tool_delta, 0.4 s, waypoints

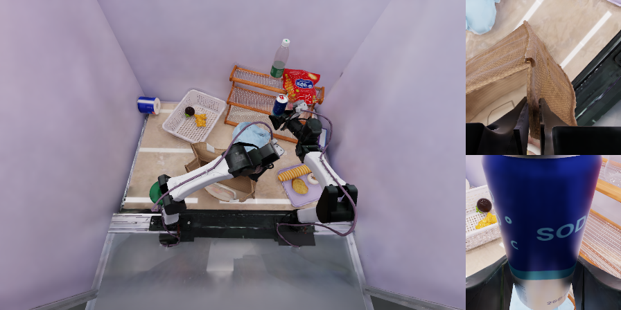R 234 665 560, -58 -5 81, 82 1 58, 51. L 127 699 281, 41 84 37, 65 2 -76, 6. Camera 967, 4 89 45, 100 -5 0

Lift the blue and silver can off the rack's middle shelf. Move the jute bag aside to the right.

R500500500500500500495 L512528513499500501494
